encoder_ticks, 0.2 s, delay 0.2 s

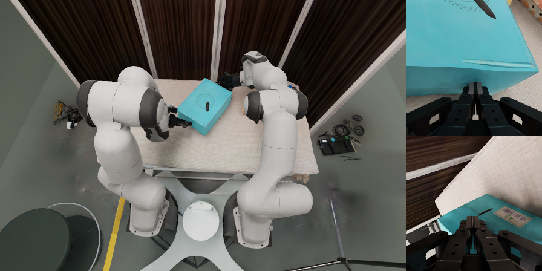R joints 5 50 -2 -85 76 118 -64, 720 -29 93, 12 86 -50, -39 -42 -82, 2. L joints -22 10 19 -152 -103 133 76, 426 116 81, 33 -71 -63, -60 -67 44, 1. Camera -184 -6 1106, 47 3 -88, 10 -99 2
2107,2621,2028,1083,2912,3393,1320,2,1798,2157,2260,314,881,3558,2917,1

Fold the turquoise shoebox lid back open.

2096,2583,2032,1057,2914,3371,1323,0,1795,2061,2253,292,950,3603,2836,0
